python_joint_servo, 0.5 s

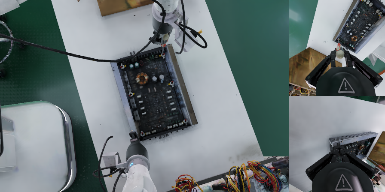R joints 82 -66 -77 64 -102 -55 -66, 349 -26 65, 0 41 -91, -15 90 41, 0. L joints -117 69 96 -37 86 78 -55, 484 282 222, 3 1 -100, -76 -65 -3, 28. Camera 371 -97 1354, 2 17 -99, 99 -12 0
right.servo_j([1.429, -1.154, -1.350, 1.125, -1.782, -0.967, -1.146])
right.gripper.move(0.000)
left.servo_j([-2.049, 1.197, 1.680, -0.652, 1.502, 1.368, -0.960])
left.gripper.move(0.028)

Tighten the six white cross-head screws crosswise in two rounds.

right.servo_j([1.422, -1.155, -1.349, 1.116, -1.780, -0.962, -1.154])
left.servo_j([-2.031, 1.207, 1.681, -0.633, 1.506, 1.350, -0.951])
left.gripper.move(0.000)
